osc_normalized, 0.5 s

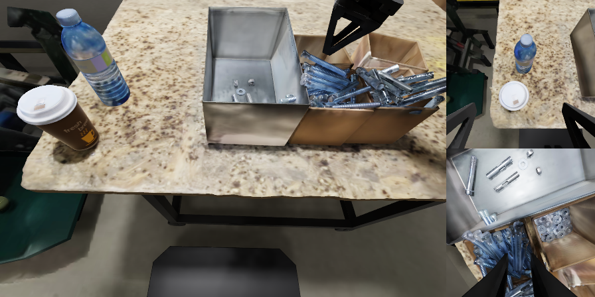R 545 -154 171, 6 16 -98, 93 -36 0, 26. L 421 302 273, 65 0 -76, 1 -100 0, 99. Base. Camera 219 24 358, 52 -1 -85, 2 -100 2

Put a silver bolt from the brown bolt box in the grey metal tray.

[-0.009, -0.019, -0.018, 0.000, -0.005, 0.015, 0.48, 0.000, 0.000, 0.000, 0.000, 0.000, 0.000, -0.99, 0.000, 0.000, 0.000]
